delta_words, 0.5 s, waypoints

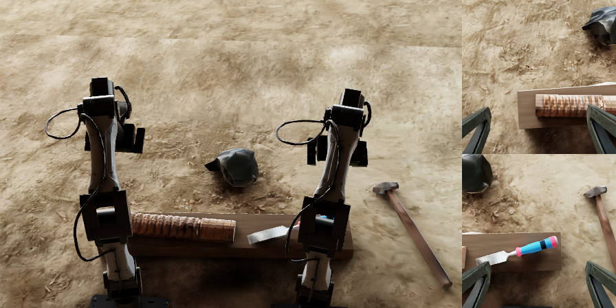R 260 967 1099, 1 89 45, 100 1 -5, 98. L -286 954 1139, 4 86 50, 100 0 -7, 98. Camera 1266, 0 65 76, 100 0 0

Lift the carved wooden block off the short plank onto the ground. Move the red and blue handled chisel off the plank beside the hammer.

R left 7 down 32 near 2 tipnear 5 cw 14 tipleft 7 close 4 L right 24 down 30 near 8 tipnear 5 cw 13 tipleft 7
